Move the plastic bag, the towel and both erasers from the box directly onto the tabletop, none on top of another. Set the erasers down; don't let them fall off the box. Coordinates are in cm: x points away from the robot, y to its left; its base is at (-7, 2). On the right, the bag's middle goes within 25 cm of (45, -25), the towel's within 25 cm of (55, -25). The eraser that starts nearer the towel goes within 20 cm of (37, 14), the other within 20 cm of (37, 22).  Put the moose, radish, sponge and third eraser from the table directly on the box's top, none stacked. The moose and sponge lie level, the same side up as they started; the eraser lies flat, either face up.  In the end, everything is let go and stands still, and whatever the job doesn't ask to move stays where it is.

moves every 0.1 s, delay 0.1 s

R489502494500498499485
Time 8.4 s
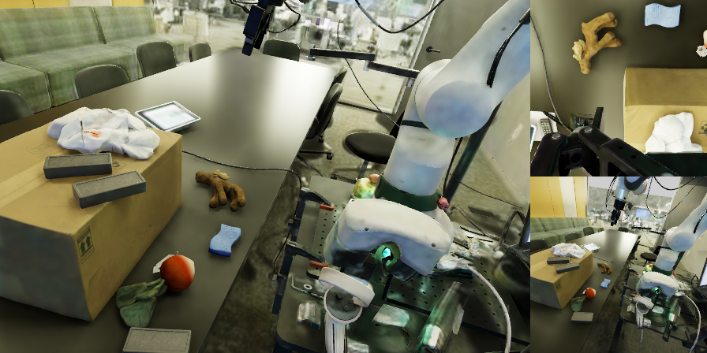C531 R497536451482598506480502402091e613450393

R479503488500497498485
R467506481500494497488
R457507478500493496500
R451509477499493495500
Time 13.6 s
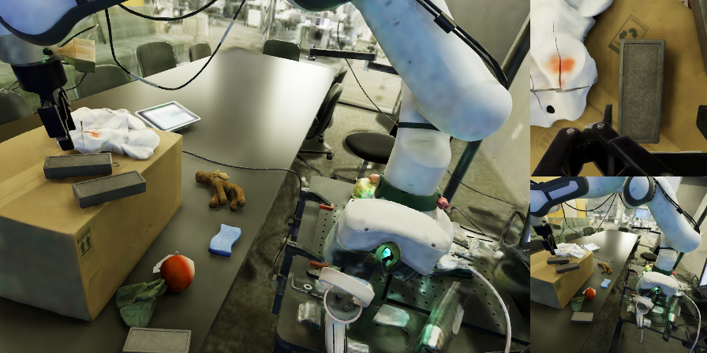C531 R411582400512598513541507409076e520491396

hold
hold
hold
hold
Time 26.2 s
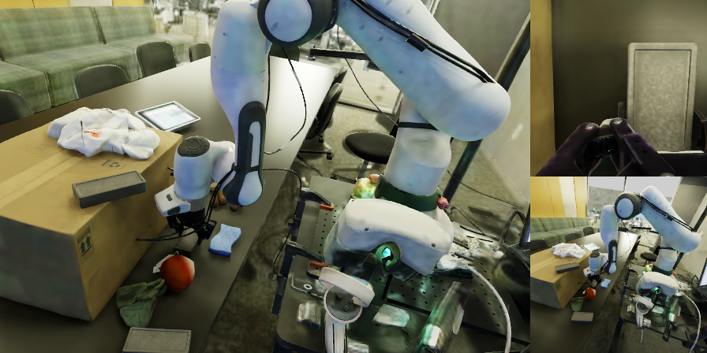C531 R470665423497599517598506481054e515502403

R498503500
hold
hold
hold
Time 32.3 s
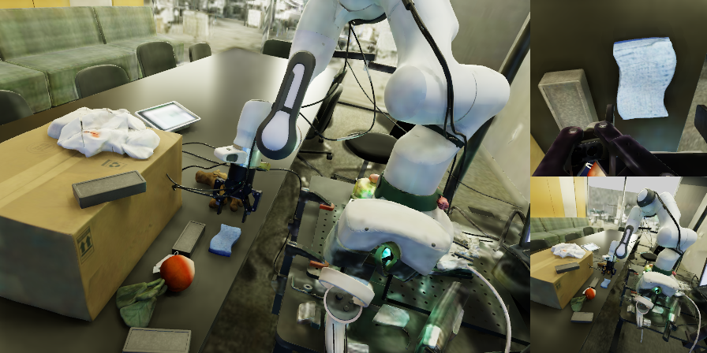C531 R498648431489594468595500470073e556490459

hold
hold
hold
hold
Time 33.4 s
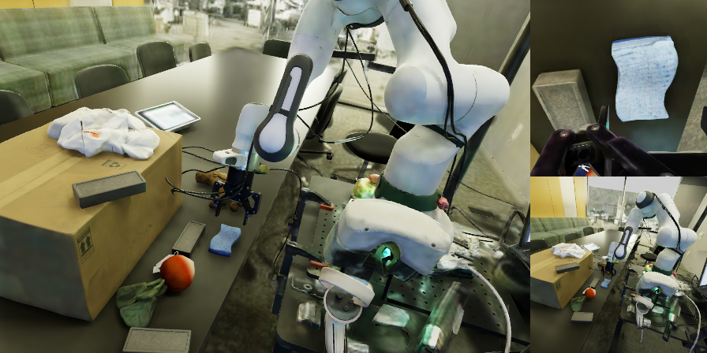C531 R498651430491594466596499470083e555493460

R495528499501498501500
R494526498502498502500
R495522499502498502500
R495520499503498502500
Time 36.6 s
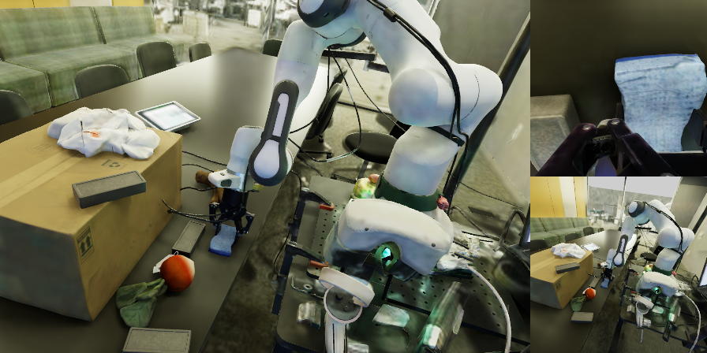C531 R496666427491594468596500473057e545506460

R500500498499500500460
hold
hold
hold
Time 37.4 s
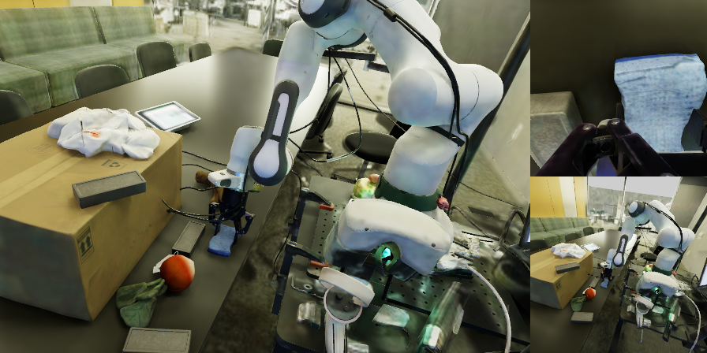C531 R495665426490594466596501472057e547505460

R500430501501511499490
R498416499502516497490
R498409497502519496490
R496409494502520495490
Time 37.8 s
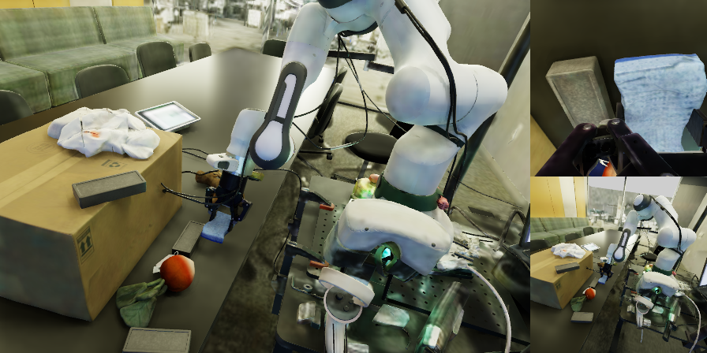C531 R490649426483592466592503462057e553495459

R494412492502520495490
R491417490503521495490
R487422490503521495490
R482427488503521494490
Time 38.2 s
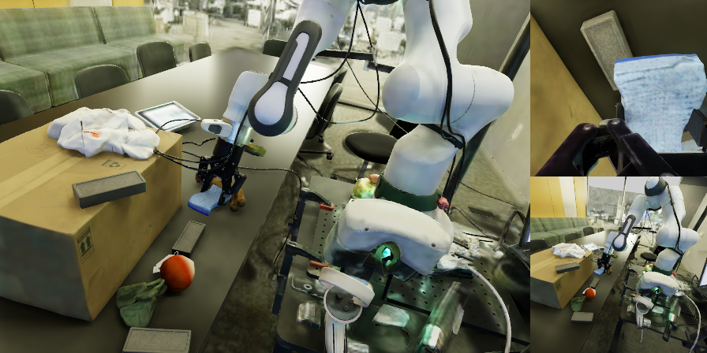C531 R482624422477592468584502445057e562476451

R477431487503521494490
R471436486504522495490
R466440485504522495490
R459445483504522496490
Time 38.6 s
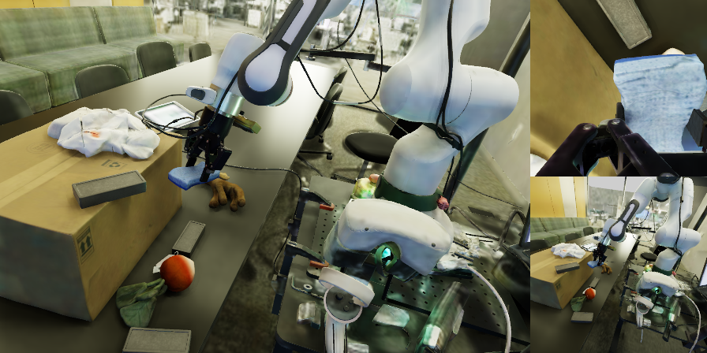C531 R472603416473592472572500430057e567464439

R453447483504523496490
R453456484504521497490
R455462484503518497490
R458468486503517498490
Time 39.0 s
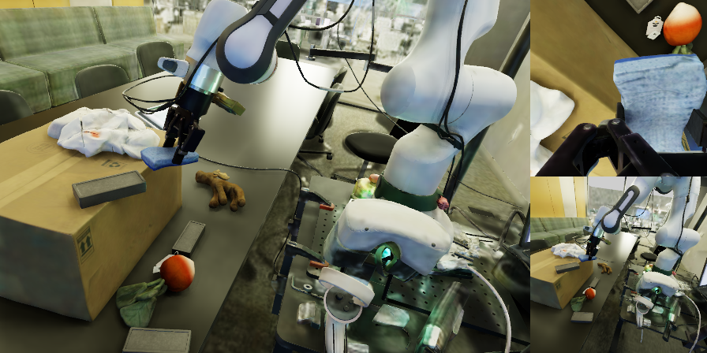C531 R458589409470593478557499418057e565458426

R468476492502514498490
R467479492502513498490
R465480490502513498490
R459479487502514499490
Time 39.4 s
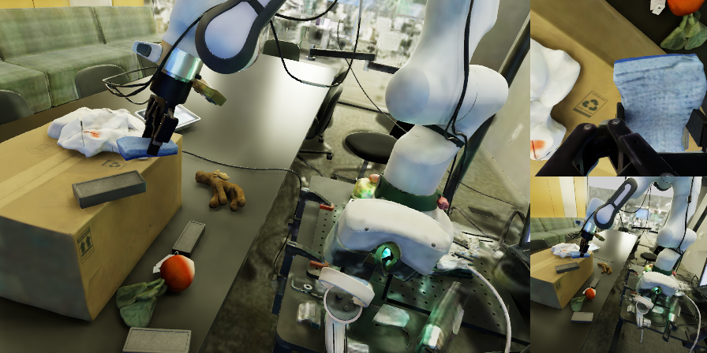C531 R447583404469594483546499411057e560457419

R465481488502512499490
R463483485501512499490
R460486485501513499490
R455488483500514499490
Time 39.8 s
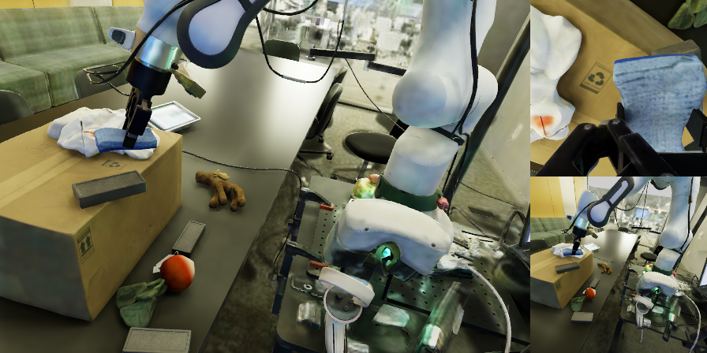C531 R438578401468594487538500407057e556458416

R461492484500511500490
R459494483499511500490
R456497482499512499490
R452497480499514499490
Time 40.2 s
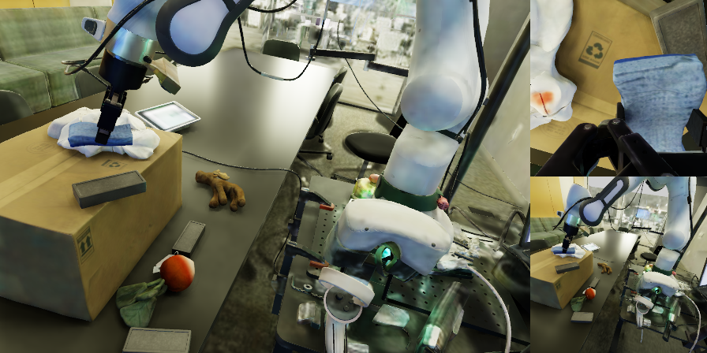C531 R428576397467594491528501404056e550461414

R458498482500511499490
R456500480500511500490
R454502480500512500490
R450504479500514500490
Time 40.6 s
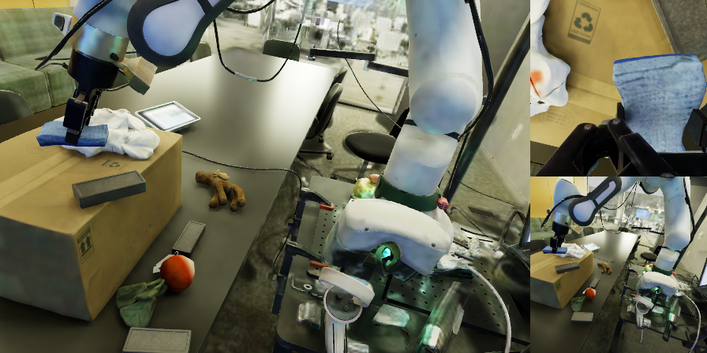C531 R416575391466594495517500401056e542467412

R457504481500511500490
R455507480500511500490
R454510480500512500490
R450512479500513500490
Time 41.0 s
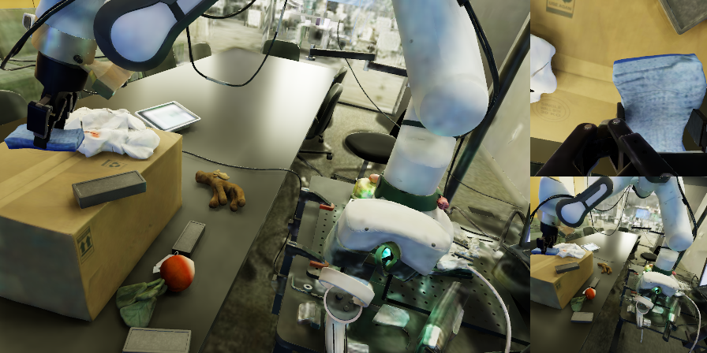C531 R407577387466594497508500400056e534473410

R457510480500511500490
R457515480501511501490
R456518480501512501490
R458518481501512501490
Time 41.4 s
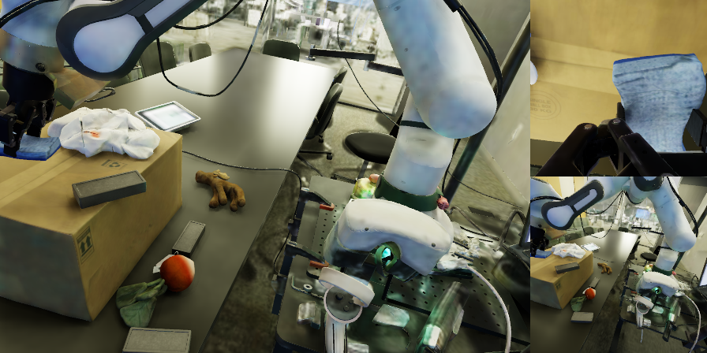C531 R396581383467594500498499400056e526482406

R460524480501512501490
R463527481501511501490
R470522484501509501490
R476521487501508502490
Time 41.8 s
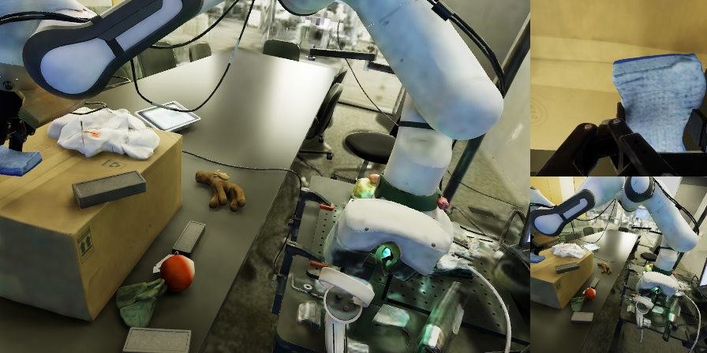C531 R388588380468595503488499401056e519492401

R480519489501507502490
R484515490502506502490
R487513490502505501490
R489511489502504501490
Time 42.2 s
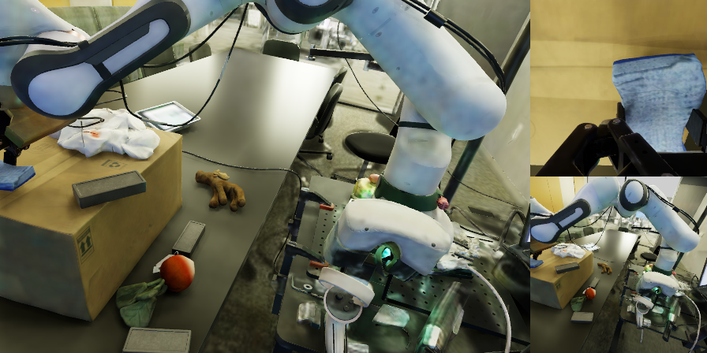C531 R385595379468595505482499402056e516500399

R490509490502503501490
R491506490502503502490
R492506491502503502490
R493505490502503502490
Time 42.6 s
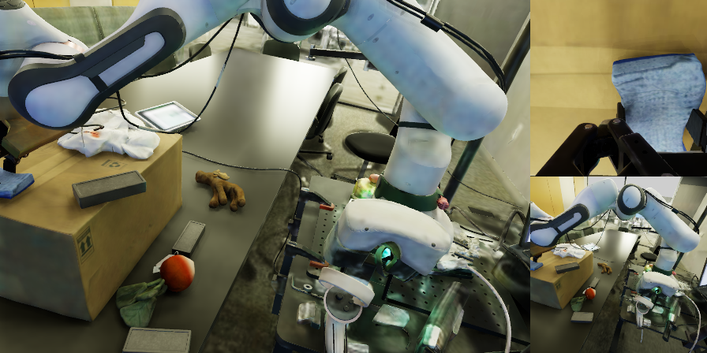C531 R384599379468595506480499402056e515503398

R493505490501502502490
R493505490
R493504490
R493503490
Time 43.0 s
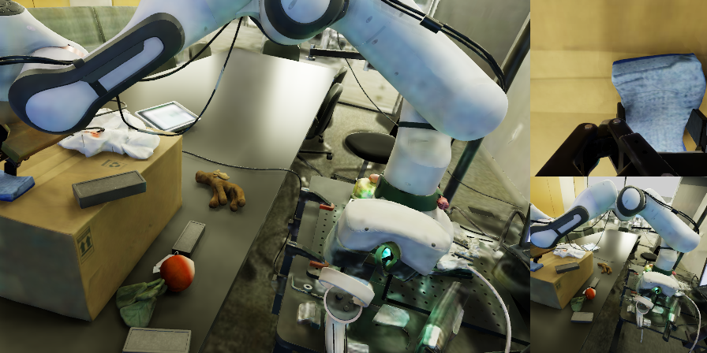C531 R383601379468595506480500402056e514504397

R494502490
R494502490
R494502490
R495502490
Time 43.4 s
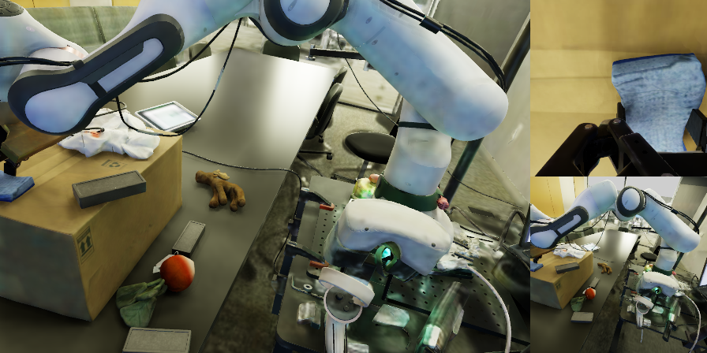C531 R383601378468594507479500402056e514505397

R496502491
R498503493
R499503496
R500502499
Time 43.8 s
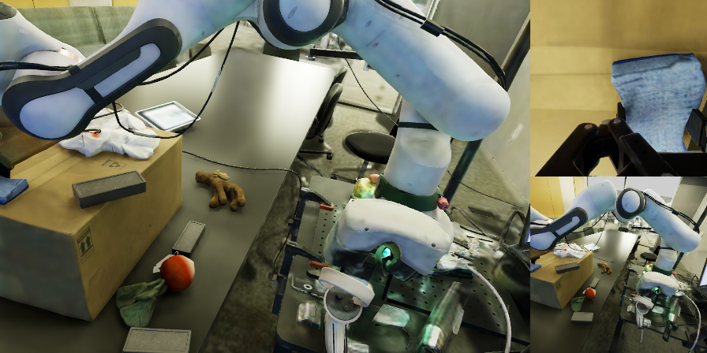C531 R382601376466594508478501402056e514506395

hold
hold
hold
R501501500499500500521
R501501500499500499521
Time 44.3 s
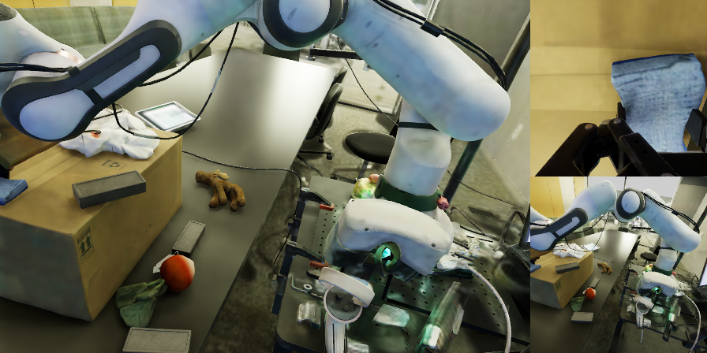C531 R382601376466594508478500402056e514506395

R502500500499500499521
R501498500500500500514
R504484500500499499506
R506472500
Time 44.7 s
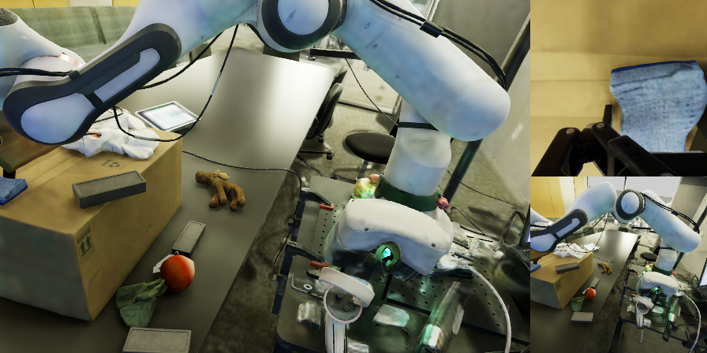C531 R382603376467594508478500402076e513507395

R510457500499492495500
R515445500499485491500
R526442503499480487500
R533442506499477485500
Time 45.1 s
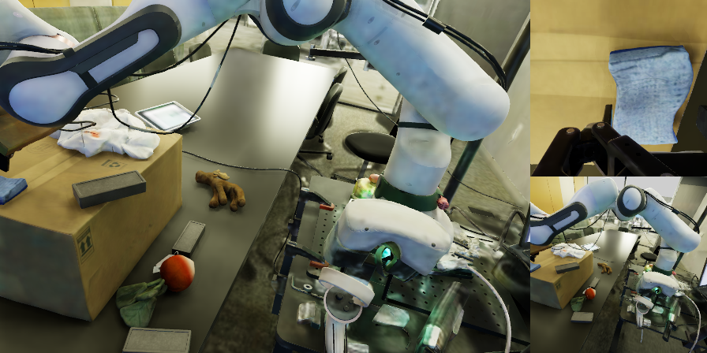C531 R382594375469595505485500401076e515503395

R543450508500475485500
R550457508501475485500
R557467508502475485500
R562473508502475485500
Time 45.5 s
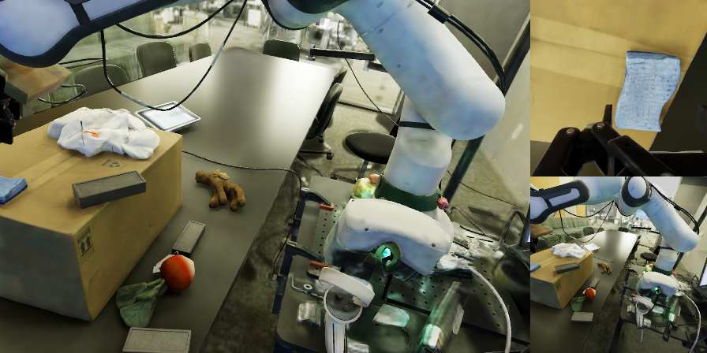C531 R391580377482598498508500400076e518495400

R553480506502480488500
R555483508503480488500
R559486508504479488500
R551488507503483490500
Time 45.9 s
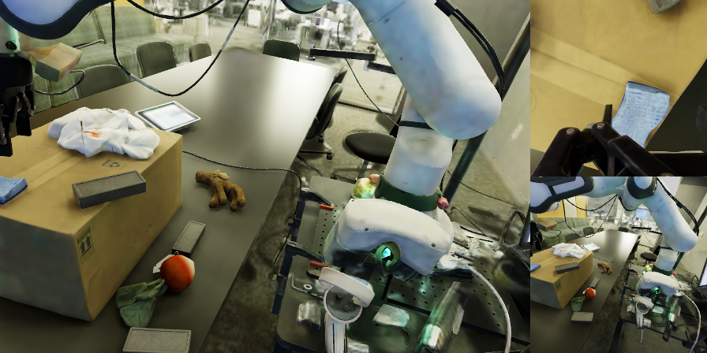C531 R401577378491600498524500403076e521488402

R555490508504482490500
R559492510505480489500
R551492509504483491500
R550494509505483491500
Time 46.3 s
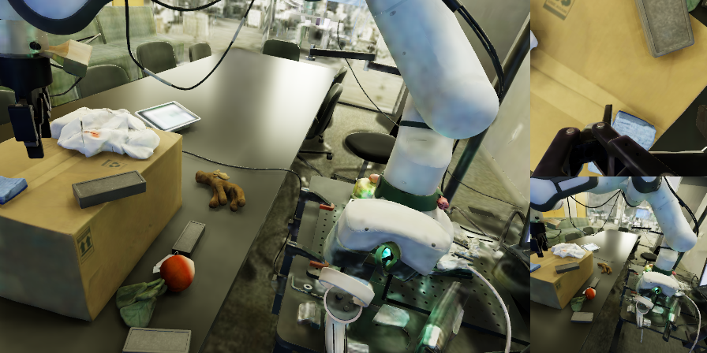C531 R411577379499600500539500408076e525483404

R550496510505483491500
R543495509504486492500
R540497510505486493500
R537497510505487494500
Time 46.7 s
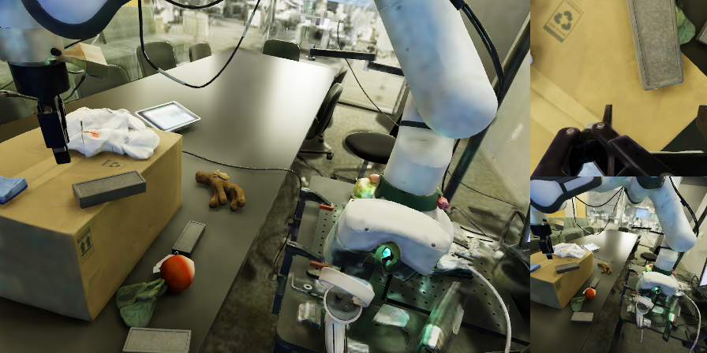C531 R420579380506600502549499413076e528479404

R534497510505488495500
R531496511505489495500
R528496511505489496500
R526495511505490496500
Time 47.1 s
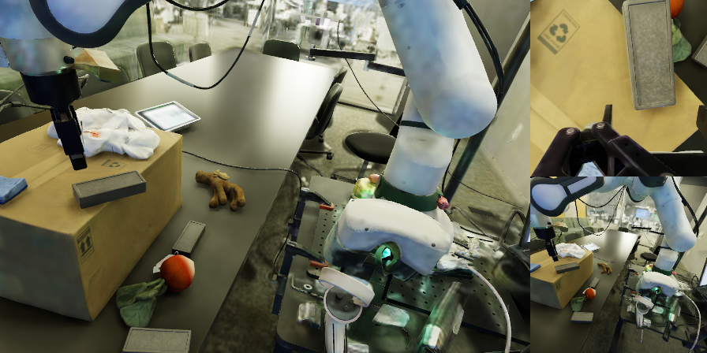C531 R426582380510599505556498417076e529477404

R524494510505491497500
R523494510505492497500
R522494510505492497500
R521495510504492497500
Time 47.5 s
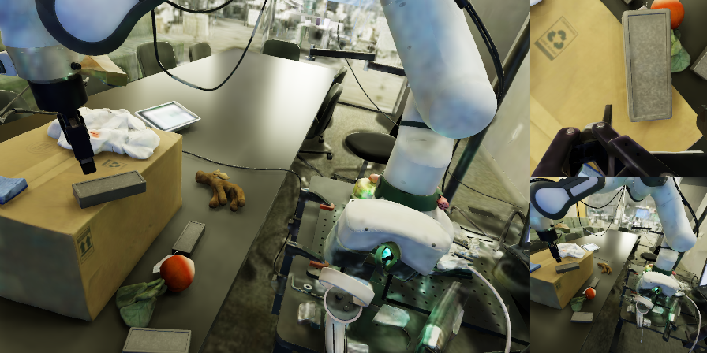C531 R429584381512599507560499420076e530477404

R519493510504493498500
R517491509504494498500
R515490509503494499500
R514489509503495499500
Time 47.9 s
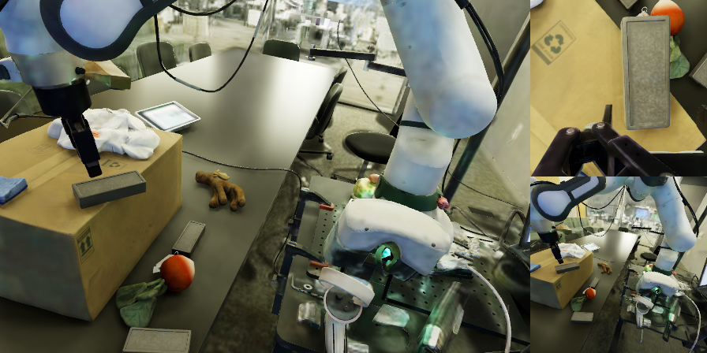C531 R430585381513599508562498421076e530476404

R514489509503495499500
R513489509503495499500
R512490507503496499500
R510492505502498499500
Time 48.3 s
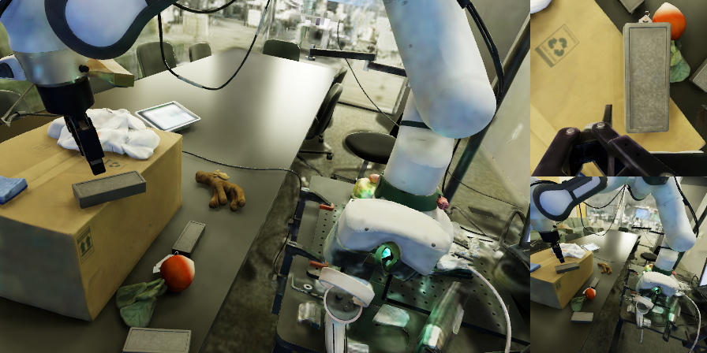C531 R432584382513599510564499423076e531475404

R507496502
R503499501
hold
R498502500
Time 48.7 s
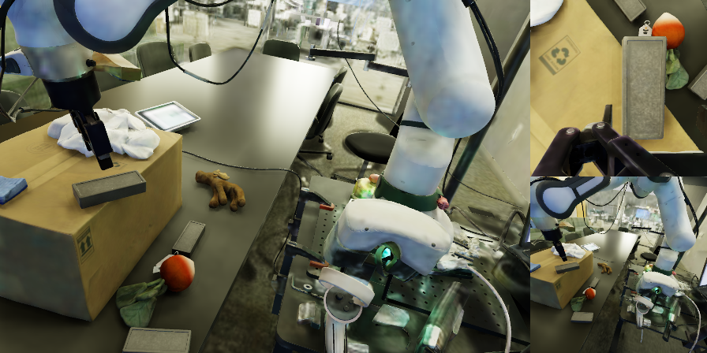C531 R434582384513598511565500424076e533473404

R497502500
R497502499
R497502499
R497502499
R497502499
R497502499
R497502499
R497501499
R497501499
R497500499
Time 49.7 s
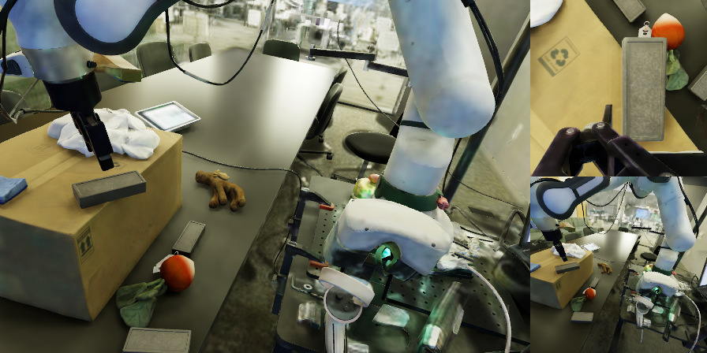C531 R434582384513598511565500424077e533473404

R498500499
hold
hold
hold
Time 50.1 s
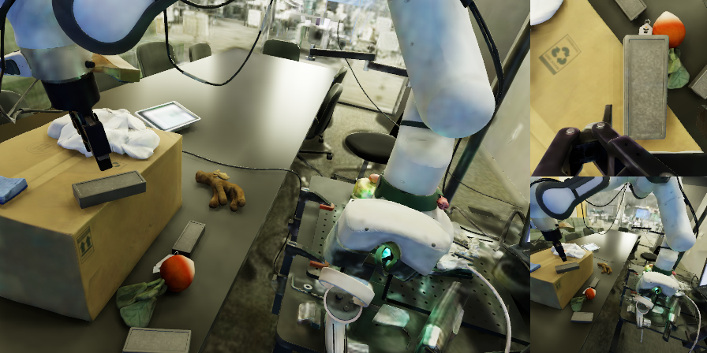C531 R434582384513599511565500424077e532474405

hold
R504508503
R507516507
R507526507
R506532508
R503526506
R503524506
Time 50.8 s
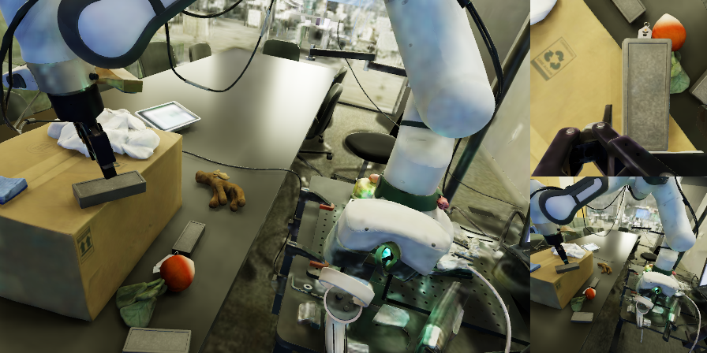C531 R435589385515598511565498424077e531475405

R502521505
R503517505
R503516504
R503514504
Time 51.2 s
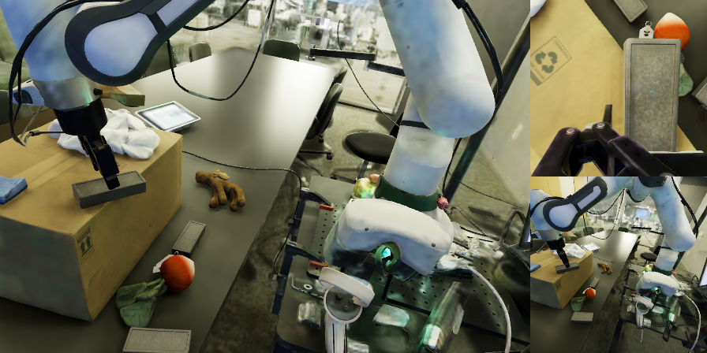C531 R436594385515598511565498424077e529477406

R503513504
R502511504
R502511504
R502511504
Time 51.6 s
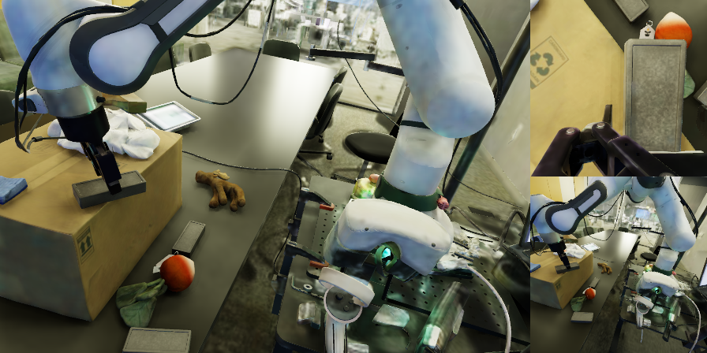C531 R436597386515598510566498425077e529478406

R503512504501501503500
R503509503501501502500
R503506503
R502504503501502502500
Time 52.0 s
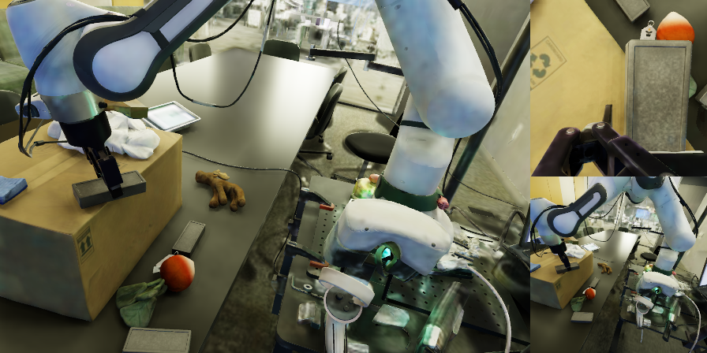C531 R436600386515598510566498425077e528479407

R501502503501502503500
R501502503501501503500
R502502503
R503500502
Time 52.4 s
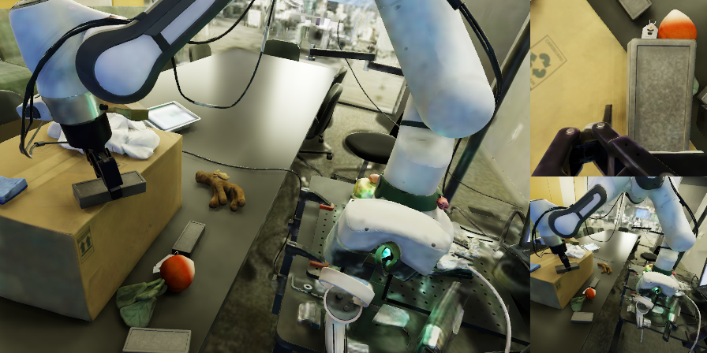C531 R436601386514599510566498425077e528479407

R503497501
R502495501
R502495500
R501497500
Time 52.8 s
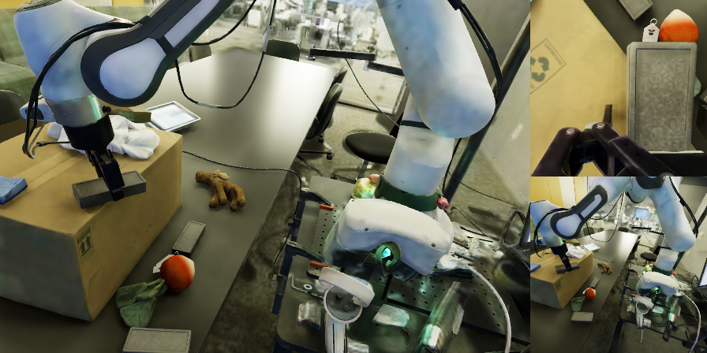C531 R436601387513599511565500424077e529478406

hold
hold
hold
hold
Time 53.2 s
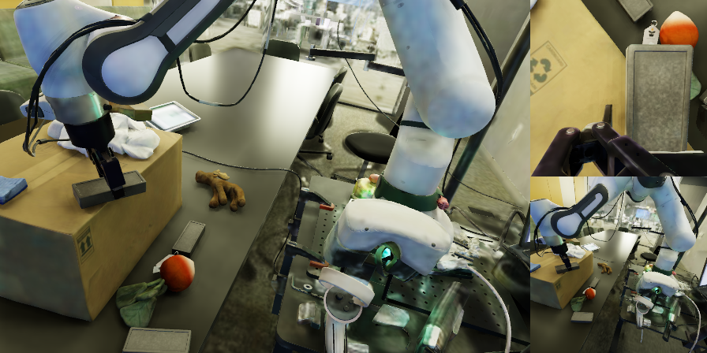C531 R437600387513599511565500424077e529478406

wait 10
R499501499500500500460
R499501499500500500460
R499500500500500500460
R499500500500501500460
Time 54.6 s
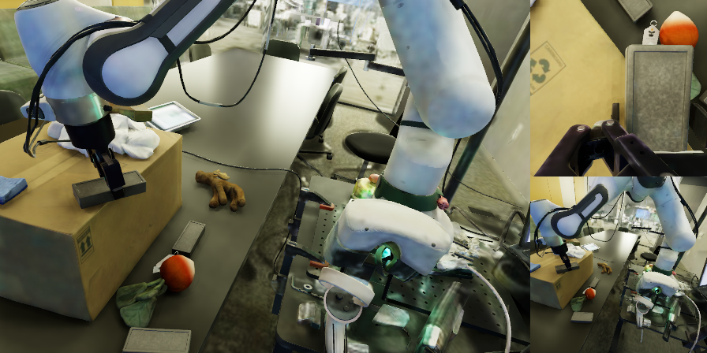C531 R437600387513599511566500424060e529478406

R499499500500501500460
R499499500500501500460
R499499500500501500460
R499500500500500500460
